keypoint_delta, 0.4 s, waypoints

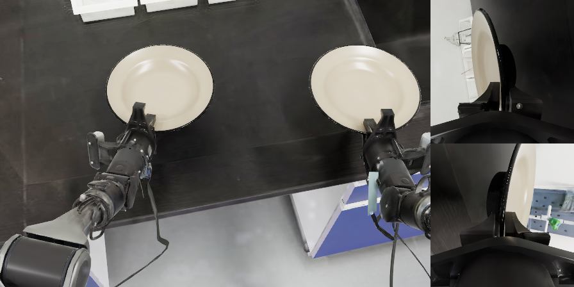R 304 869 509, 0 42 91, 1 -91 42, 6. L -132 888 530, 17 44 88, -7 90 -44, 6. Camera 1001, 0 88 48, 100 0 0

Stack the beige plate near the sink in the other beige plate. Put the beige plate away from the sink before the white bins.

R500500500500495502500505498 L517517579500507496500519492
